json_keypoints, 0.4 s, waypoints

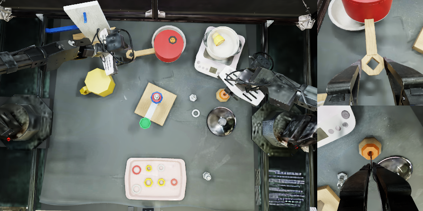R 124 -273 81, 0 0 -100, -63 -77 0, 2. L 256 83 65, 16 -75 -65, -98 -20 0, 36. Camera 3 -17 860, 9 -1 -100, 3 -100 1
{"right": {"points": [123.9, -273.0, 200.8, 131.0, -264.7, 80.8, 116.8, -282.0, 80.8]}, "left": {"points": [237.2, 172.3, 142.5, 228.6, 77.1, 64.8, 283.0, 88.3, 65.0]}}

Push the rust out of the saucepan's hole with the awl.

{"right": {"points": [144.6, -244.0, 264.1, 152.1, -236.8, 144.2, 137.4, -250.4, 144.1]}, "left": {"points": [237.3, 172.3, 142.6, 246.1, 80.6, 64.9, 265.7, 84.6, 65.0]}}
